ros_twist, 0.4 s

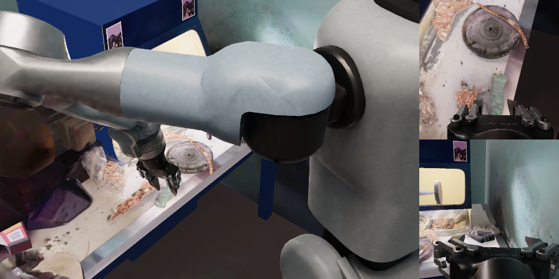R 426 -222 170, 96 12 -27, 13 -99 0, 104. L 452 157 16, 20 -28 -94, -82 -57 0, 43. Camera -420 566 877, 69 -41 -60, -52 -86 0

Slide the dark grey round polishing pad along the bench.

right_twist: {linear: {x: 0.000, y: 0.000, z: 0.000}, angular: {x: 0.00, y: 0.00, z: 0.00}}
right_gripper: {position: 0.104}
left_twist: {linear: {x: -0.002, y: 0.003, z: 0.009}, angular: {x: 0.00, y: 0.00, z: 0.00}}
left_gripper: {position: 0.043}
